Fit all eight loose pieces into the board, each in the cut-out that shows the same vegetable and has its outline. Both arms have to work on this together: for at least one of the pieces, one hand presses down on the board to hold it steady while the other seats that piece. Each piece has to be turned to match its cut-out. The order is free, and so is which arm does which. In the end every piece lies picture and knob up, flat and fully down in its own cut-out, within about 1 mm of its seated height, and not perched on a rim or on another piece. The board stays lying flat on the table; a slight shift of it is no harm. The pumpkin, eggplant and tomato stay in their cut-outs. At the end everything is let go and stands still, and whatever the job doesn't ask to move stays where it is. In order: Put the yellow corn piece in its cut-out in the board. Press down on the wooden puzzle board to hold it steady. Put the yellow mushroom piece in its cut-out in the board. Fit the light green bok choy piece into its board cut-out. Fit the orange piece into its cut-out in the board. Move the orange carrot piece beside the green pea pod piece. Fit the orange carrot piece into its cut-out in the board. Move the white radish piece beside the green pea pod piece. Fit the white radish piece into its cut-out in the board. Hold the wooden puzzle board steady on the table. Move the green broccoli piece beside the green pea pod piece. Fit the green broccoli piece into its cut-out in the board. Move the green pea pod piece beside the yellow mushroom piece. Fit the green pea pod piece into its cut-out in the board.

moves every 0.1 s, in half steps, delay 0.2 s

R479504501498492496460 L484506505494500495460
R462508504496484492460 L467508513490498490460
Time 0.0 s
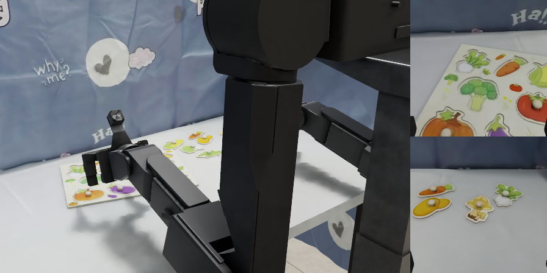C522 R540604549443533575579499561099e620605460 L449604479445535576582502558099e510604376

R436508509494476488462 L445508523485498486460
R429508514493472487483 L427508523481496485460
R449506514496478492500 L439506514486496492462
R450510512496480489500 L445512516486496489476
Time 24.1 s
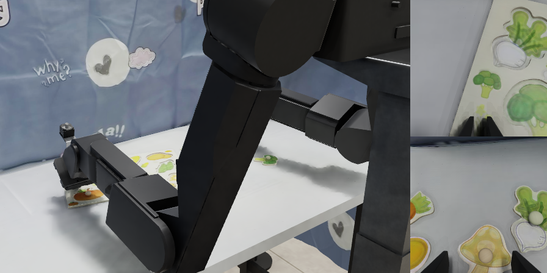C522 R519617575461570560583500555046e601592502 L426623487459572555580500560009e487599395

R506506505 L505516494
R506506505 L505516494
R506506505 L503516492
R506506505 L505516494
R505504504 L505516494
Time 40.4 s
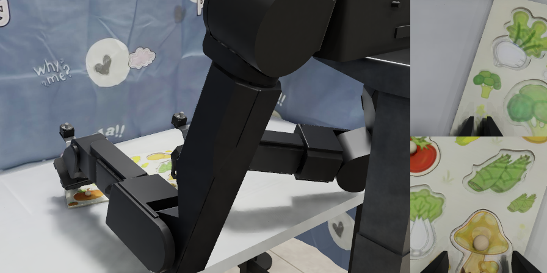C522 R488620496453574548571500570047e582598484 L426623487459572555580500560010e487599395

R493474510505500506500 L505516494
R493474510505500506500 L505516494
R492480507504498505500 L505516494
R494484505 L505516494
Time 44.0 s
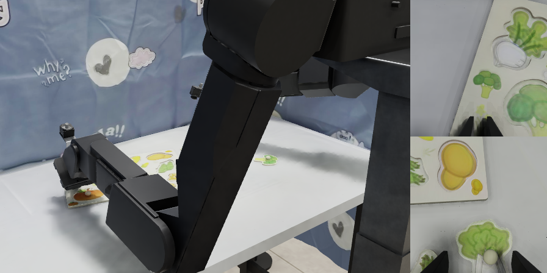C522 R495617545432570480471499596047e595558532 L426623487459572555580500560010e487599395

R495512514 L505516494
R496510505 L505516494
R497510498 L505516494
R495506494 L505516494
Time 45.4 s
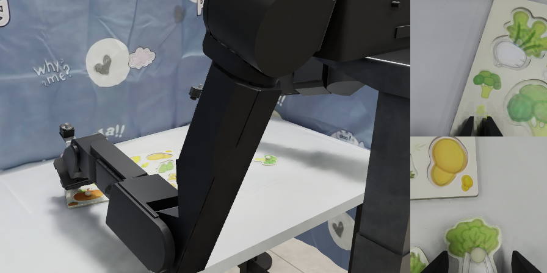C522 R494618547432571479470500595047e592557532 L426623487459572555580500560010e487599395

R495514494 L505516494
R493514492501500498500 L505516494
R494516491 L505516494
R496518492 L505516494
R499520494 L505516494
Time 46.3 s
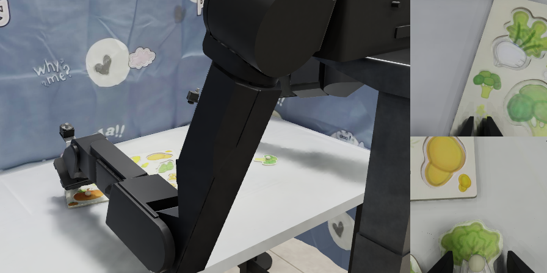C522 R493621547432571481471498596030e590558532 L426623487459572555580500560010e487599395

R500510493 L505516494
R500508493 L505516494
R502506494 L505516494
R502506494 L505516494
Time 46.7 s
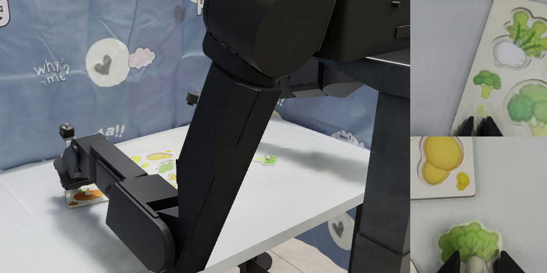C522 R492622547433571481471499596030e590558532 L426623487459572555580500560010e487599395

R502506494 L505516494
R502506494 L505516494
R501504496 L505516494
L505516494
L505516494
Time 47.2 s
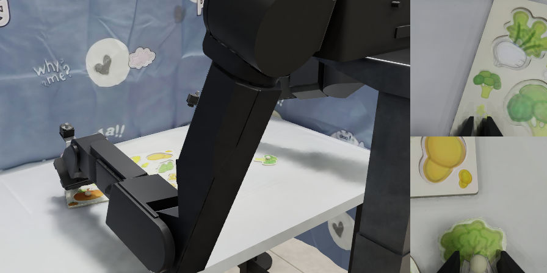C522 R493623546433572480471499596030e590558531 L426623487459572555580500560010e487599395

L505516494
L505516494
R500498500500500500477 L505516494
R500498500500500500477 L505516494
R499498502500500500488 L505516494
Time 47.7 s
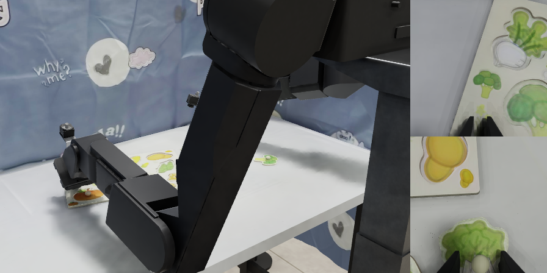C522 R493623546433572480471499596015e590558531 L426623487459572555580500560010e487599395

L505516494
L505516494
L505516494
R494476505504500505490 L505516494
R491452508507500510490 L505516494
R485442486507514508490 L505516494
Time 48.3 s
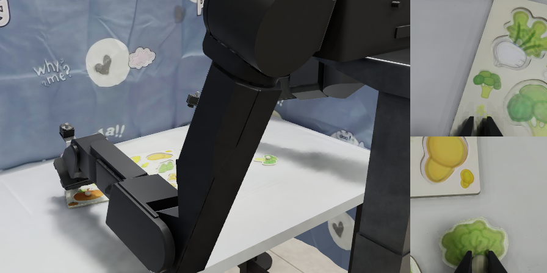C522 R493623546433571480471499596012e591559531 L426623487459572555580500560010e487599395

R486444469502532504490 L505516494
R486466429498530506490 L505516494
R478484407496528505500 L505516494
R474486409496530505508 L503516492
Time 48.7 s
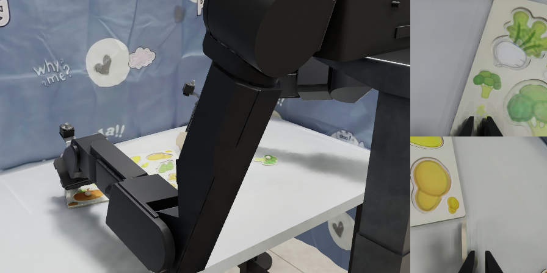C522 R490615544430571497491495600000e596564528 L426623487459572555580500560010e487599395

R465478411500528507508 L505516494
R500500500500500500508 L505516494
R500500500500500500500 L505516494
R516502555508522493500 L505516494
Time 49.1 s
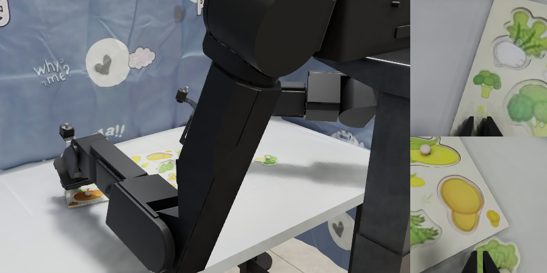C522 R484615525428569501500499600005e597574522 L426623487459572555580500560010e487599395

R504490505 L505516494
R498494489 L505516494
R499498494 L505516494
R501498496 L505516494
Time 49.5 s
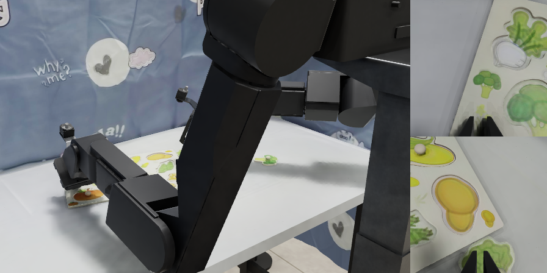C522 R487615534431572512511495599005e597574522 L426623487459572555580500560010e487599395

R504500498497486500540 L505516494
R507502500496474502540 L505516494
R515506527501474498529 L505516494
R520502550502476497509 L505516494
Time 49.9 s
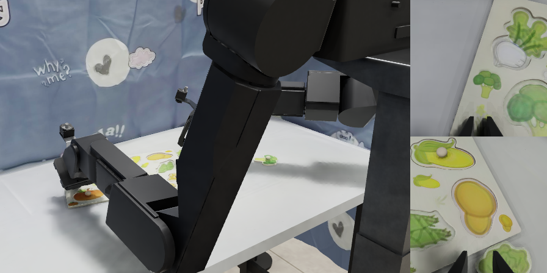C522 R485615528428570499498499600038e597572523 L426623487459572555580500560010e487599395

R518500549502476497500 L505516494
R516504542502476497500 L505516494
R516506535501474496500 L503516492
R517506541501474496500 L505516494
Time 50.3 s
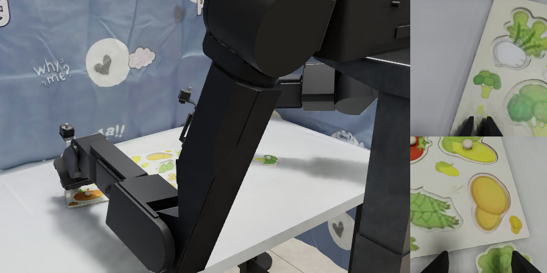C522 R488615530430569483475499597046e595566528 L426623487459572555580500560010e487599395

R513504543502486497500 L505516494
R513510543504498495500 L505516494
R510510523501496498500 L505516494
R508508519 L505516494
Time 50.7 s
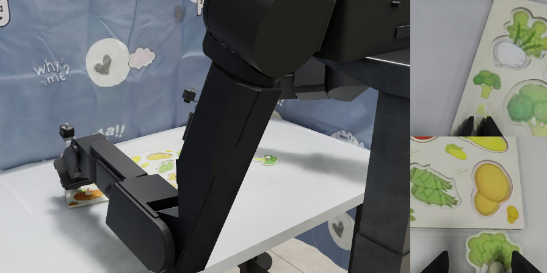C522 R491617535434570473463501593046e592560531 L426623487459572555580500560010e487599395

R500498520 L505516494
R496492515 L505516494
R496492515 L505516494
R497492513 L505516494
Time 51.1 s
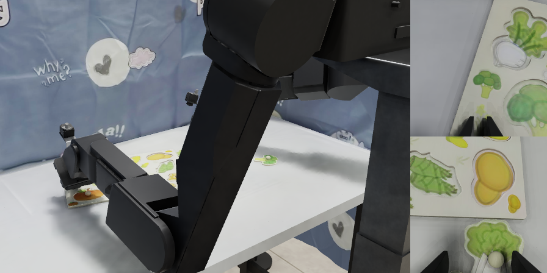C522 R492619536435570471461502592046e592559531 L426623487459572555580500560010e487599395

R497492513 L505516494
R497494510 L505516494
R500498507 L505516494
L505516494
L505516494
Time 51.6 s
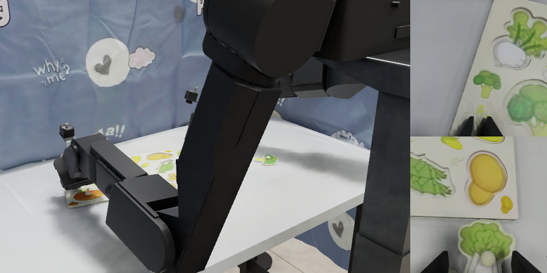C522 R492618537434570473462500592046e591559532 L426623487459572555580500560010e487599395

L505516494
R494504501 L505516494
R490508500 L505516494
R490508500 L505516494
R496510499 L503516492
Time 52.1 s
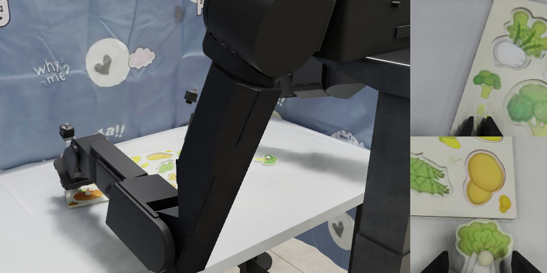C522 R491618537434570473462500592046e591559531 L426623487459572555580500560010e487599395

R499514502 L505516494
R499516502 L505516494
R498514499501500498484 L505516494
R500512497501500498484 L505516494
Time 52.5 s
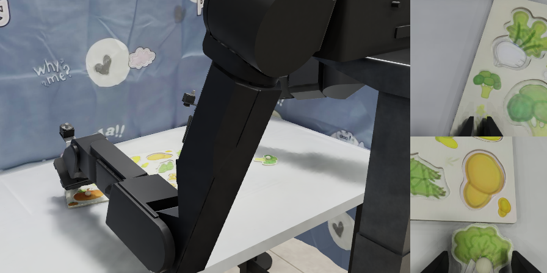C522 R490621537435571473461500592043e589559531 L426623487459572555580500560010e487599395

R500508497500500500491 L505516494
R501506498 L505516494
R501506498 L505516494
R501504498 L505516494
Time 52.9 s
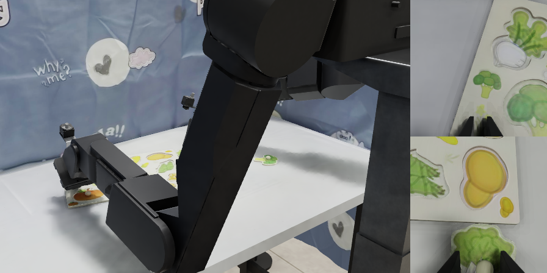C522 R490621537435571473461499592029e588559531 L426623487459572555580500560010e487599395

R503504500 L505516494
R501504498 L505516494
R503504500 L505516494
R503504500 L505516494
L503516492
R506508502501502496500 L505516494
R510514503503502492500 L505516494
R507508500 L505516494
R504504495 L505516494
R502502497498500499477 L505516494
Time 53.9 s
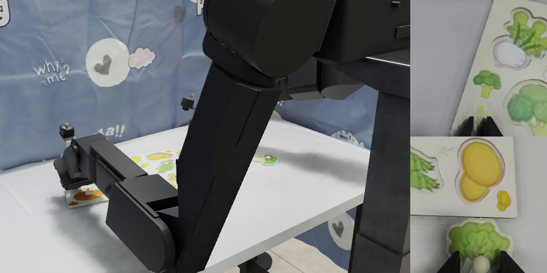C522 R490623538436573475462499593029e588559531 L426623487459572555580500560010e487599395

R502502497498500499477 L505516494
R502502497498500499489 L505516494
R502502497 L505516494
L505516494
